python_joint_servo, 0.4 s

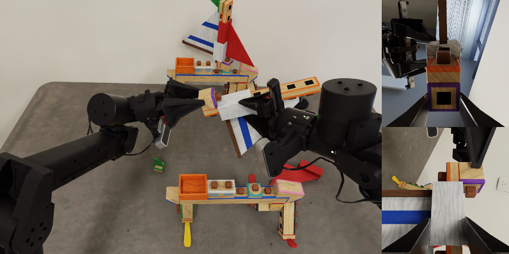R joints 25 72 78 -26 -16 -106, 356 -97 361, 69 62 -36, 16 35 92, 35. L joints -20 115 80 81 66 130, 384 -6 363, -4 -96 28, 99 -8 -12, 31. Camera 6 11 716, 65 0 -76, 2 -100 1
right.servo_j([0.433, 1.261, 1.367, -0.448, -0.283, -1.857])
right.gripper.move(0.035)
left.servo_j([-0.354, 1.998, 1.399, 1.409, 1.156, 2.276])
left.gripper.move(0.031)

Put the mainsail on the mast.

right.servo_j([0.457, 1.262, 1.358, -0.420, -0.224, -1.840])
right.gripper.move(0.000)
left.servo_j([-0.348, 1.999, 1.401, 1.407, 1.150, 2.270])
left.gripper.move(0.000)
